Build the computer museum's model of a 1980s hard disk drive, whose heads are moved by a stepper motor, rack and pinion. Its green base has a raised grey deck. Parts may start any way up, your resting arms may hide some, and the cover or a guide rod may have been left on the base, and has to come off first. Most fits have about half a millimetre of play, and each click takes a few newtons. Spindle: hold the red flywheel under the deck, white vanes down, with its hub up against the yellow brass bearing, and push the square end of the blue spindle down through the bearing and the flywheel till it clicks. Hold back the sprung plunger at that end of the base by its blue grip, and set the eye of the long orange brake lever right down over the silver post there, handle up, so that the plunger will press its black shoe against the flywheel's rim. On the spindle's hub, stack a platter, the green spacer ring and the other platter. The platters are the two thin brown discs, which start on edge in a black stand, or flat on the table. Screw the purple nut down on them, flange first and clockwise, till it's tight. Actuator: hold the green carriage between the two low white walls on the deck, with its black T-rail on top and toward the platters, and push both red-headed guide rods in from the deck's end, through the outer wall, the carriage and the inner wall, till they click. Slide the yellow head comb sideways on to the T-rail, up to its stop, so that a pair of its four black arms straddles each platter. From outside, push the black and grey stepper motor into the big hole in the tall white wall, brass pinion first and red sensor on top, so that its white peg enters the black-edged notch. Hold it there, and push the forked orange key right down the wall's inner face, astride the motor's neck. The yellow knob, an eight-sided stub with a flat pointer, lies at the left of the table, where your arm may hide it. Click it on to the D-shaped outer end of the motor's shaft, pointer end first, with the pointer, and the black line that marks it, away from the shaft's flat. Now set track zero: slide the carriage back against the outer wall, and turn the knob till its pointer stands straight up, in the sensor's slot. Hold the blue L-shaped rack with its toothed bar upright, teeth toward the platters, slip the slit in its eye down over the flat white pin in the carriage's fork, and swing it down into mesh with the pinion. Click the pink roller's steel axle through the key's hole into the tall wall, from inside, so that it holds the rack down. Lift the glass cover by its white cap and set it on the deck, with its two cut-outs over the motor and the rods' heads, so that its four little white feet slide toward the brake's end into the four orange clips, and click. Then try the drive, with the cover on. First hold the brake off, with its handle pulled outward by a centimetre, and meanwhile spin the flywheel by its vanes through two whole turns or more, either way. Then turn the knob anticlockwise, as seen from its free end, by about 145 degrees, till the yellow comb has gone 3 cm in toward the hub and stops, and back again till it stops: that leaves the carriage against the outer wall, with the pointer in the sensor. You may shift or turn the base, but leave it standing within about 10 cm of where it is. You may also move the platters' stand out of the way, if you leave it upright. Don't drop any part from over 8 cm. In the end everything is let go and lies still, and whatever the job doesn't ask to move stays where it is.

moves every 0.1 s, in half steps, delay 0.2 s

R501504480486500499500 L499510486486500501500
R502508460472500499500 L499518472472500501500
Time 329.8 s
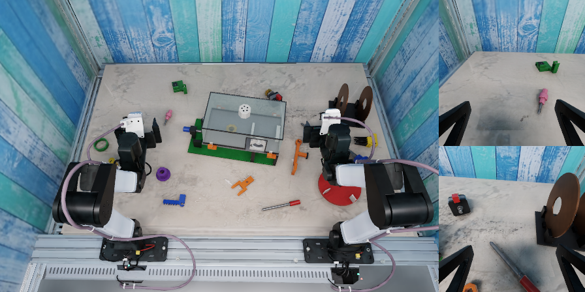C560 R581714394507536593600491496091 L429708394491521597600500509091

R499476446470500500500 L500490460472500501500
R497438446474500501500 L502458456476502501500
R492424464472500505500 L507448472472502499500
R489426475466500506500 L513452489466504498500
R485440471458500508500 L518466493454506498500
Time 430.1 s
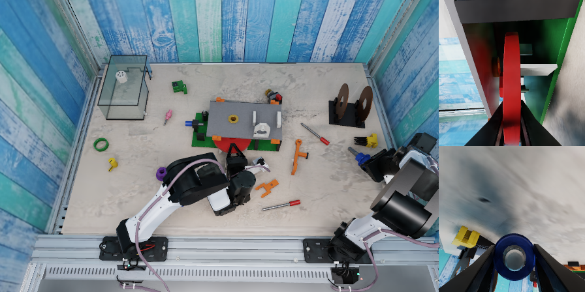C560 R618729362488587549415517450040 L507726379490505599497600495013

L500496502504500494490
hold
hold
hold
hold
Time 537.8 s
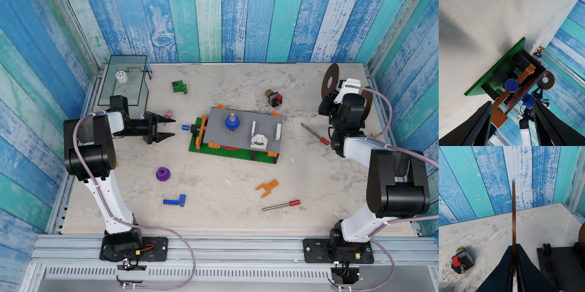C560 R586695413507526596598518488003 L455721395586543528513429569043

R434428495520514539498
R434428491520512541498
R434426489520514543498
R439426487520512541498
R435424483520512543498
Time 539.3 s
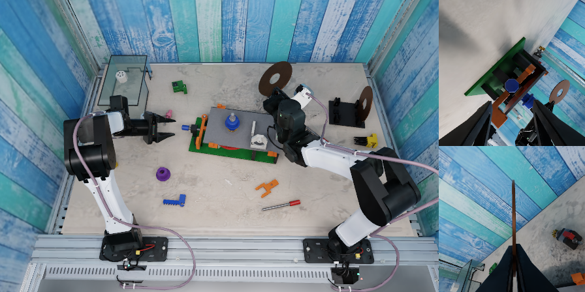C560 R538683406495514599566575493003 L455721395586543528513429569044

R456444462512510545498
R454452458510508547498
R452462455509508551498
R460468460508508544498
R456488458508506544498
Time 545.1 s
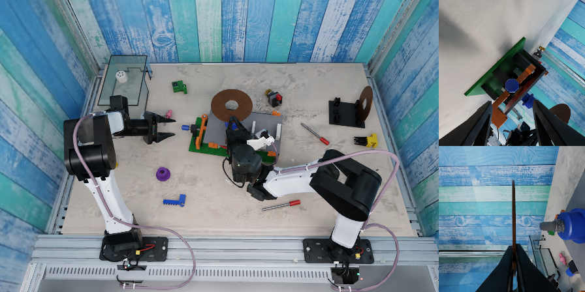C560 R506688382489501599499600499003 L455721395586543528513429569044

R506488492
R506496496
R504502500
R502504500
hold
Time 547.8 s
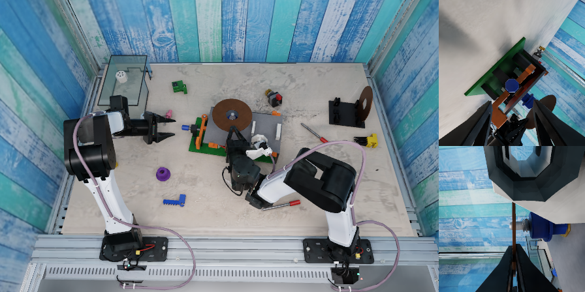C560 R506700381491498600494600502003 L455721395586543528513429569044

R502544496497498490498
R502540496496498492498
R502536496496498492498
R502538496496498492498
R502538496496498492498
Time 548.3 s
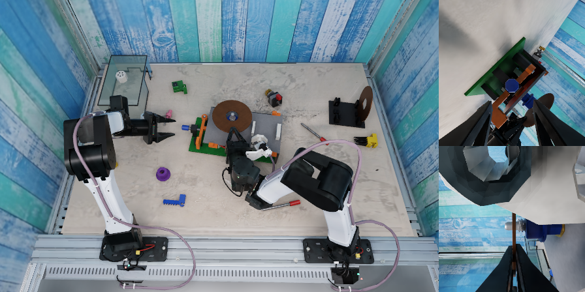C560 R506701381491498600495600501003 L455721395586543528513429569044

R502536496496498492498
R502532498498498492498
R500516498
hold
hold
hold
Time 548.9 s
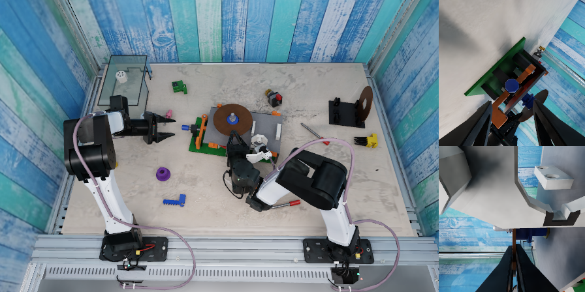C560 R507706380491500600497600500003 L455721395586543528513429569044

hold
hold
R498508500
R498514498498498496498
R498516498
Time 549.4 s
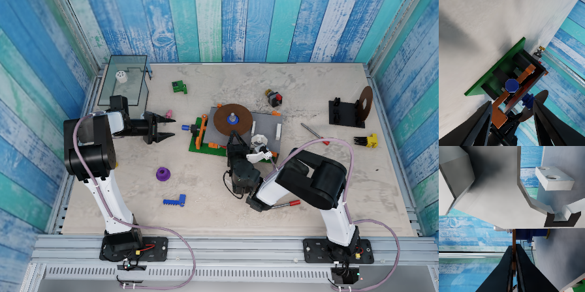C560 R507705380491499600498600501003 L455721395586543528513429569044

R498512498
R498508500498498498498
R498508500
R498508500
R498508500
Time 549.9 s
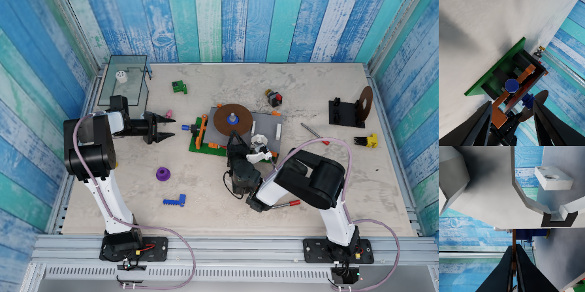C560 R507706380491498600497600501003 L455721395586543528513429569044

R498508500
R498508500
R498508500
R498508500
R498508500
R498508500
R498506500
R498508500
R498506500
R498506500
R498506500
R498506500
R498506500
R498506500
R498506500
R500506500
R500504500
R498504500
R500504500
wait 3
R498514496494500492498
R498526492493500486498
R496524496493500488498
R492522500495500490498
R496522502495500490498
R500522504495500490498
R504522498495500490498
R508508496
R504494494
R500494492
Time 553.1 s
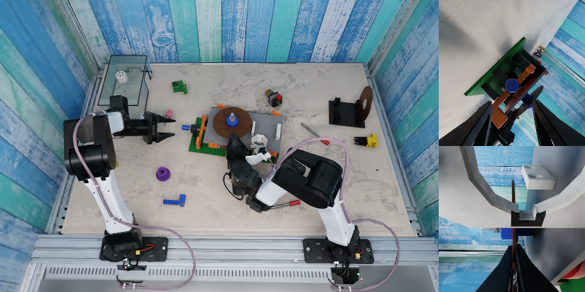C560 R506710380490502599502600498003 L455721395586543528513429569044

R502494494
R502496498
R500488498504502504498
R500480498506502508498
R500480498506502508498
R500482498504502506498
R500482498504502506498
R500482498504502506498
R500482498504502506498
R500482498504502506498
R500482498504502506498
R500482498504502506498
R500482498504502506498
R500484498504502506498
R500484498504502506498
R500484498504502506498
R500484498504500506498
R500486500504500506498
R500486500504500504498
R500486500
R500486500
R498486500
R500486500
R500488500
R498488500
R498488500
R498490500
R498490500
R498492500
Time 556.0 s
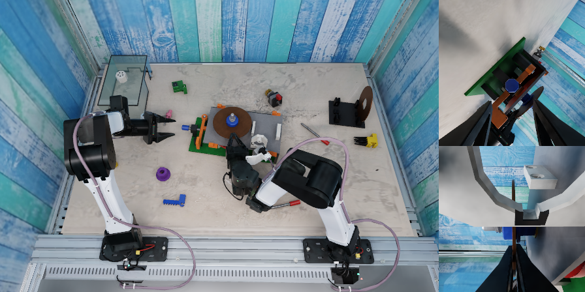C560 R506709380490501599501600499003 L455721395586543528513429569044

R500494500
R500494500
R500496500
hold
hold
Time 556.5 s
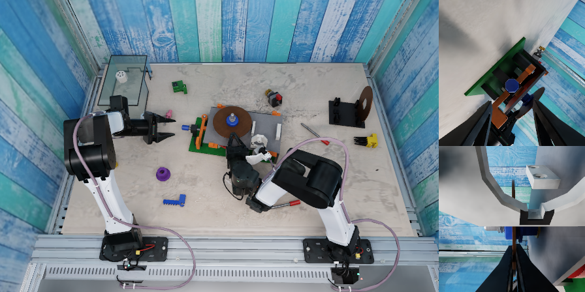C560 R506709380490501599500600500003 L455721395586543528513429569044

R500506500500502504498 L490480491506498508500
R502516498 L483458483511498517500
R500514498500502504514 L471436471517498525500
R500516498500500504510 L464420460522498533500
R500522500498500500507 L460424454522498535500
R510530509494504496504 L455444446520498543500
R511528511494504496505 L449460439520498549500
R513530511494504494500 L438494457519498555500
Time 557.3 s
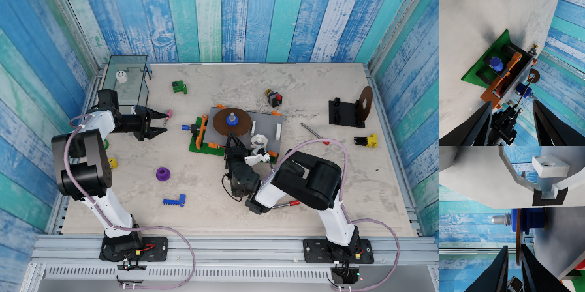C560 R505706378488497599496600502014 L450707391580549535521422559044

R511532511494504494500 L429520476519498557500
R514530507494506494500 L420542492519500559527
R516530501494508494500 L414550500517500561527
R518530491494508494500 L410542501519502565515
R521530481494508496500 L406534505521504567500
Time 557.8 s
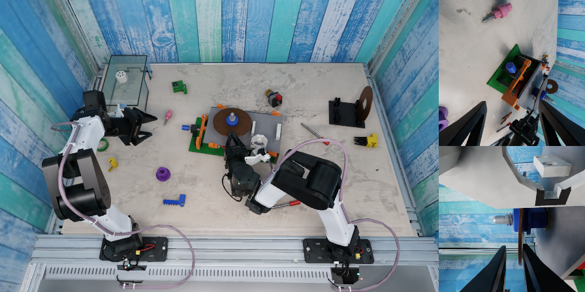C560 R505706378488497599495600503018 L439706385563564543542424550063

R522530469494506494500 L402530505520506569500
R524530465494508494500 L398524507520506569500
R522530465494506492500 L393518509520508571500
R518528465493504490500 L392514506518508573500
R519526479493504490500 L390508504516510573500
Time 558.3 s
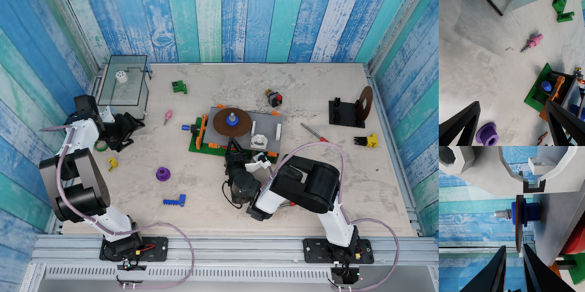C560 R505707372489497599494600503018 L425714385541578546566439544070

R520522493495506490500 L386506500514510575500
R520522505495506490500 L382504502510510575500
R520524507495506490500 L380504502508508575500
R520526507495506488500 L408496505507506558500
R520526507495506488500 L414500504503504554500
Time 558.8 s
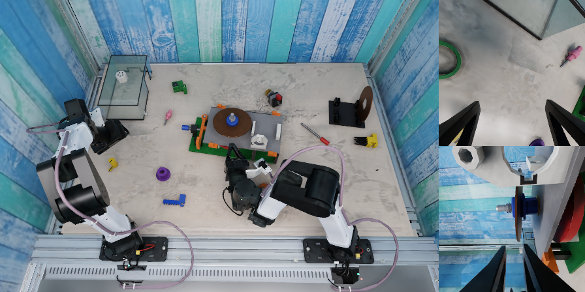C560 R505707368488497599493600503018 L408718383516586548586464537070

R516524505495506490500 L420502504501504550500
R510520505495504490500 L418506504500502548500
R506518504494502492500 L428506504500502540500
R504514504496502494500 L442514507500500532500
R504508502 L453522510501500526500
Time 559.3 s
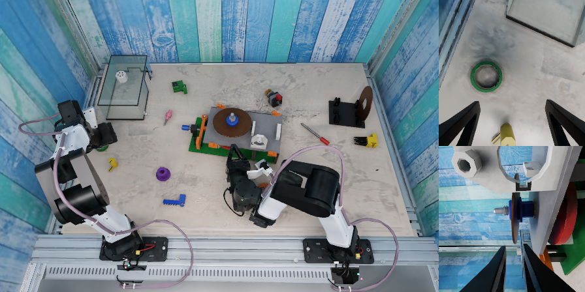C560 R506708368489498599496600501018 L396719383496588548593486533070

R502504502 L461526510499498522500
L463524512501496518500
L465518512501496518500
L465516512503496516500
L465518510503496516500
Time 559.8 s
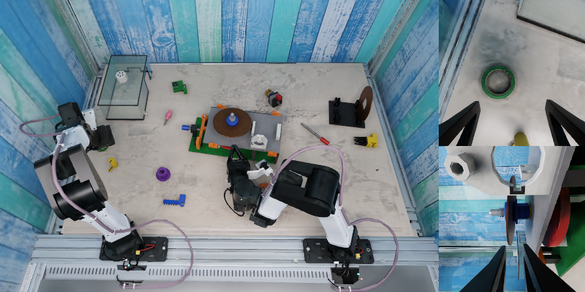C560 R507710368490500599498600500018 L392723383492588547595493531070

L467516510503496516500
L472512509501496516500
L472504509501496514500
L474502509503496514500
L476500507503496512500
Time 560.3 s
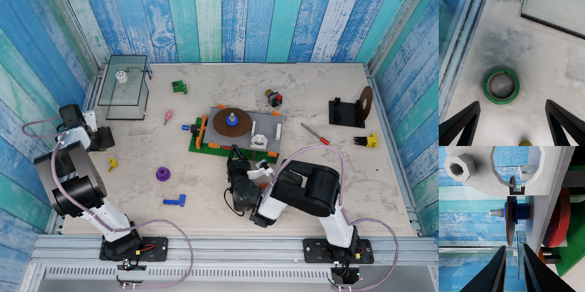C560 R507710368490500599498600500018 L391726384490588547595495531070

L476500507501496512500
L480502505501496510500
L486502503500496508500
L490500501
hold
